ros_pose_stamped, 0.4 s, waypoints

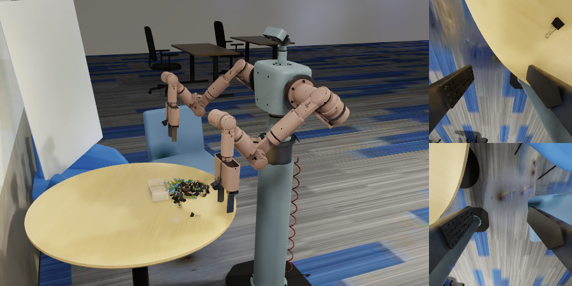R 430 -425 110, 3 -1 -100, -3 -100 1, 82. L 439 399 108, 2 -1 -100, 3 -100 1, 82. Camera 956 1671 856, -33 -88 -34, -94 35 0
right_pose: {position: {x: 0.4305, y: -0.4254, z: 0.1103}, orientation: {x: 1.000, y: -0.013, z: 0.017, w: 0.005}}
right_gripper: {position: 0.0819}
left_pose: {position: {x: 0.4389, y: 0.3995, z: 0.1075}, orientation: {x: 1.000, y: 0.013, z: 0.011, w: 0.004}}
left_gripper: {position: 0.0817}

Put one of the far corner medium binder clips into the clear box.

right_pose: {position: {x: 0.4303, y: -0.4255, z: 0.1103}, orientation: {x: 1.000, y: -0.013, z: 0.017, w: 0.005}}
left_pose: {position: {x: 0.5006, y: 0.2624, z: 0.1162}, orientation: {x: 0.997, y: 0.002, z: 0.001, w: 0.071}}
